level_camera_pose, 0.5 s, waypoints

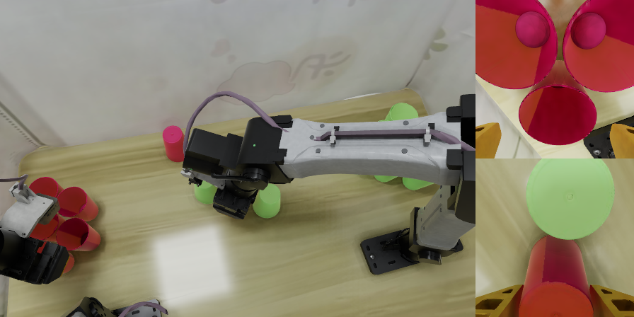R -8 634 190, -17 98 6, 34 0 94, 45. L -356 607 67, -2 100 0, 97 2 -26, 77. Camera 713, 0 92 38, 100 0 0
R498659298483598506534500594045 L411652267498600500597502474077

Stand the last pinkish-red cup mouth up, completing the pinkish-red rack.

R499634298460592502543517589035 L431641275505584555597508479078
